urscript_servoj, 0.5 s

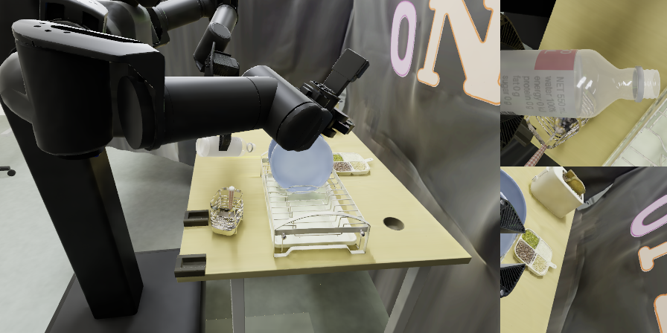R joints -74 -78 80 -110 -101 19 13, 545 -174 350, 57 74 -36, 63 -68 -38, 32. L joints 70 143 62 -144 -153 -30 37, 234 -15 213, -10 -37 -92, 53 -81 27, 61. Camera 269 -828 614, 7 86 -50, 100 -8 0
servoj([-1.2993, -1.3593, 1.3909, -1.9282, -1.7607, 0.3289, 0.2198]) # right
rq_move(179) # right
servoj([1.2264, 2.4974, 1.0825, -2.5091, -2.6617, -0.5308, 0.6485]) # left
rq_move(110) # left

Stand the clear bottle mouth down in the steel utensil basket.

rq_move(178) # right
servoj([1.3957, 2.3193, 1.1259, -2.3761, -2.5623, -0.2654, 0.5462]) # left
rq_move(121) # left
